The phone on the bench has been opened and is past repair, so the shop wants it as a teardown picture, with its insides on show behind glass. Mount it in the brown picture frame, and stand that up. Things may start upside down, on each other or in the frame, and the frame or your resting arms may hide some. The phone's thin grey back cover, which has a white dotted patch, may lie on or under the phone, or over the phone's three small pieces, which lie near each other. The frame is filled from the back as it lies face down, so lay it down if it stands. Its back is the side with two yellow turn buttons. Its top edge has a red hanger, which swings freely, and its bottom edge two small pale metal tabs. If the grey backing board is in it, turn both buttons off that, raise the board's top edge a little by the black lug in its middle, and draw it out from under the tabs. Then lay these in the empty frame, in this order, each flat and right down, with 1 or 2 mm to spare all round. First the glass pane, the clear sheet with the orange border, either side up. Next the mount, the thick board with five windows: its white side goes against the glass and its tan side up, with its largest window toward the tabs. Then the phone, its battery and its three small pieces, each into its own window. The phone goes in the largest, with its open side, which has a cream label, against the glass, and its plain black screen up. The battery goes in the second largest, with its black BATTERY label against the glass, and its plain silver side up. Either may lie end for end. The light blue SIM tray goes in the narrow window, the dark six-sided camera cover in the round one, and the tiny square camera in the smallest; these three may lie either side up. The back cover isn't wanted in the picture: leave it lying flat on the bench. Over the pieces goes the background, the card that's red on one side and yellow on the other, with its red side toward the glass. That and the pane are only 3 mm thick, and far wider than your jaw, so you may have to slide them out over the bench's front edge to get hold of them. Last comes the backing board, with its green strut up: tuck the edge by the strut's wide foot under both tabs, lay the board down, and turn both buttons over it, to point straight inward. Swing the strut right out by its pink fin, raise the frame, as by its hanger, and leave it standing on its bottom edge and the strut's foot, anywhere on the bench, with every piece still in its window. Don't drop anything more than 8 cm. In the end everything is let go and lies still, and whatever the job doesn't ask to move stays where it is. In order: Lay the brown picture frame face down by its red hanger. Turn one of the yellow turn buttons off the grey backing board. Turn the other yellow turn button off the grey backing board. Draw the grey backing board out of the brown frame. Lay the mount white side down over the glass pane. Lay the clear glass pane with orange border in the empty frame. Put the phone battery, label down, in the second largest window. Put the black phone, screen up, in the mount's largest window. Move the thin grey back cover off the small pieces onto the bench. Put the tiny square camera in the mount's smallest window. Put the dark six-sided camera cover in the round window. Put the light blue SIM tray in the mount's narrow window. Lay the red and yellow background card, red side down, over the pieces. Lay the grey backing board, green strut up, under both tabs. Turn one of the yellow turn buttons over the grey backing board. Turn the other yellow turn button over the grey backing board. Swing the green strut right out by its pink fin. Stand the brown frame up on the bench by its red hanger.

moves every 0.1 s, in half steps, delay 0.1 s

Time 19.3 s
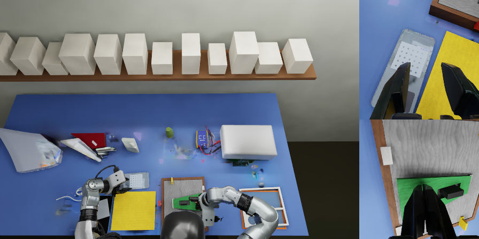C563 R520769279469594488405468499000e574717266 L446760301567571521538492408037e426718246

R504520498 L494484520512498503500
R502512498 L494484520512498501500
R502490494 L494484520510498501500
R502470494 L495484518510496501500
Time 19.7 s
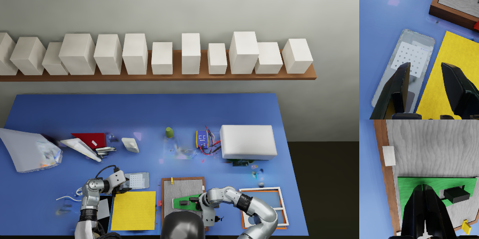C563 R520770279469594489405468497000e574717266 L446759301567571521537492407037e426718246

R502452496 L495486518510496501500
R500442496 L493486517510496501500
R500462496 L494482522512496501500
R502482494 L494482522512496501500
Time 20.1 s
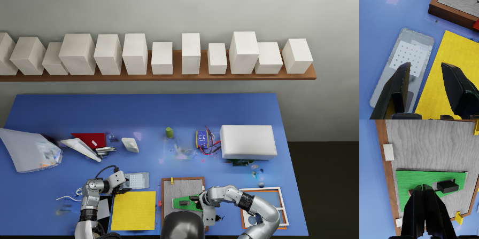C563 R520763279469594489405469498000e575715266 L446760301567571520537491408037e426718246

R502496496 L494484522512496501500
R504498498 L494484522512496501500
R504498500 L494482522512496501500
L494482520512498501500
L494482520512498501500
L494482522512496501500
